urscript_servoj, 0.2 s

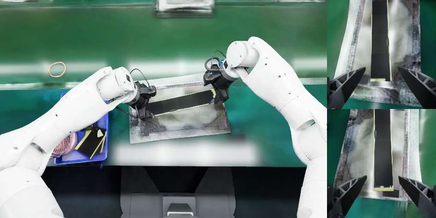R joints -28 -57 22 -64 -2 12 77, 486 -129 60, -7 33 -94, 98 21 0, 80. L joints 29 -43 -11 -91 -21 45 -50, 431 117 61, 7 -33 -94, -98 -20 0, 80. Camera 125 11 832, 35 6 -93, 1 -100 -6
servoj([-0.4933, -1.0021, 0.3846, -1.1156, -0.0376, 0.2035, 1.3508]) # right
rq_move(0) # right
servoj([0.4998, -0.7422, -0.1923, -1.5967, -0.3654, 0.7814, -0.8777]) # left
rq_move(0) # left

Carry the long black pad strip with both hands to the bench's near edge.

servoj([-0.5016, -1.0134, 0.3793, -1.0898, -0.0426, 0.1802, 1.3390]) # right
servoj([0.5119, -0.7564, -0.1877, -1.5735, -0.3629, 0.7690, -0.8682]) # left
